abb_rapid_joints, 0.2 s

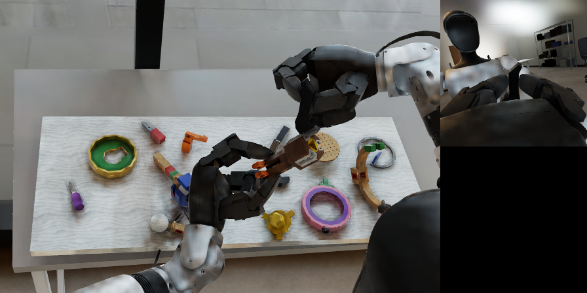R joints -76 -30 33 44 37 41 67, 301 -5 307, -79 57 24, 53 82 -21, 12, tips -18 90 121, -16 110 114, -53 60 56. L joints -30 36 -75 7 -54 -55 37, 283 18 202, 7 -87 50, 93 24 29, 23, tips 2 67 127, 2 98 130, 42 40 58. Camera -135 202 780, 61 -16 -78, -8 -99 14
T_ROB_R: MoveAbsJ [-75.9,-30.4,33.1,43.7,37.2,40.6,66.7], vmax, fine, tool0;
T_ROB_R: g_MoveTo 11.9;
T_ROB_R: Set_thumb [-18.2,90.2,121.0];
T_ROB_R: Set_index [-16.4,109.6,113.5];
T_ROB_R: Set_middle [-53.3,59.9,56.4];
T_ROB_L: MoveAbsJ [-29.5,36.1,-74.6,7.0,-54.3,-54.6,36.6], vmax, fine, tool0;
T_ROB_L: g_MoveTo 22.8;
T_ROB_L: Set_thumb [2.0,67.5,126.8];
T_ROB_L: Set_index [1.6,97.6,130.5];
T_ROB_L: Set_middle [42.3,40.4,58.4];

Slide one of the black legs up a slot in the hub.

T_ROB_R: MoveAbsJ [-75.2,-30.3,33.0,43.5,37.4,40.5,66.5], vmax, fine, tool0;
T_ROB_R: g_MoveTo 0.0;
T_ROB_R: Set_thumb [-18.2,90.2,121.1];
T_ROB_R: Set_index [-16.4,109.7,113.6];
T_ROB_L: MoveAbsJ [-29.5,36.1,-74.6,7.0,-54.3,-54.6,36.5], vmax, fine, tool0;
T_ROB_L: g_MoveTo 0.0;
T_ROB_L: Set_index [1.7,97.8,130.6];
